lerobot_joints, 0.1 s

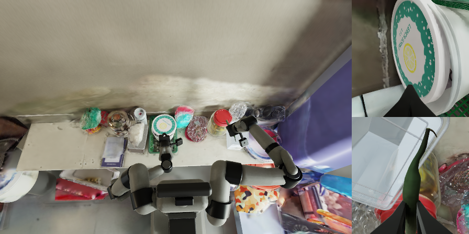R joints -29 91 -27 -127 -96 -61 -9, 393 -336 241, 30 -1 -95, -35 93 -12, 11. L joints -1 41 -62 -129 -79 69 -25, 418 80 145, 88 6 -47, -47 -4 -88, 0. Camera -90 35 1350, 46 -3 -89, -4 -100 1
{"right_j1.pos": -29.2, "right_j2.pos": 90.5, "right_j3.pos": -26.7, "right_j4.pos": -126.5, "right_j5.pos": -96.0, "right_j6.pos": -61.0, "right_j7.pos": -8.7, "right_grip.pos": 12, "left_j1.pos": -0.5, "left_j2.pos": 40.7, "left_j3.pos": -62.2, "left_j4.pos": -129.3, "left_j5.pos": -79.3, "left_j6.pos": 68.7, "left_j7.pos": -24.8, "left_grip.pos": 0}

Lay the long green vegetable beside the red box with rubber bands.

{"right_j1.pos": -32.3, "right_j2.pos": 88.1, "right_j3.pos": -29.1, "right_j4.pos": -129.0, "right_j5.pos": -85.3, "right_j6.pos": -62.4, "right_j7.pos": -19.6, "right_grip.pos": 11, "left_j1.pos": -6.7, "left_j2.pos": 39.6, "left_j3.pos": -62.2, "left_j4.pos": -128.1, "left_j5.pos": -76.7, "left_j6.pos": 69.3, "left_j7.pos": -34.3, "left_grip.pos": 0}
